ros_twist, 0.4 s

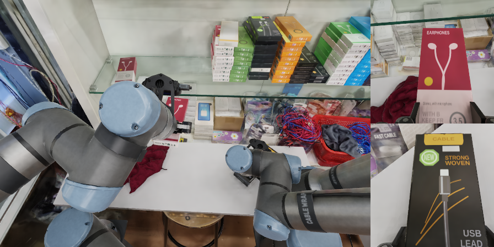R 294 -251 23, 36 -38 -85, -72 -69 0, 88. L 245 63 335, 57 -6 -82, -11 -99 0, 62. Camera -119 -6 773, 66 4 -75, 4 -100 -2

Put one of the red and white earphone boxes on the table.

right_twist: {linear: {x: 0.000, y: 0.000, z: 0.000}, angular: {x: 0.00, y: 0.00, z: 0.00}}
right_gripper: {position: 0.088}
left_twist: {linear: {x: 0.002, y: -0.001, z: 0.000}, angular: {x: 0.00, y: -0.01, z: 0.00}}
left_gripper: {position: 0.022}
